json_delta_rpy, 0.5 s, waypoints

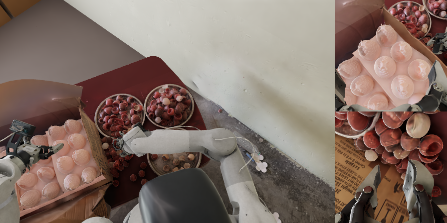R 380 219 76, 20 42 -89, -72 -55 -42, 35. L 360 439 342, 75 -30 -58, -39 -92 -2, 126. Camera 43 17 1169, 42 -3 -91, -9 -100 -1

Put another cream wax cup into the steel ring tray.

{"right": {"position": {"x": 19.1, "y": 64.0, "z": 3.3}, "rotation": {"roll": 2.1, "pitch": -3.1, "yaw": -0.9}, "grip": 0.27}}
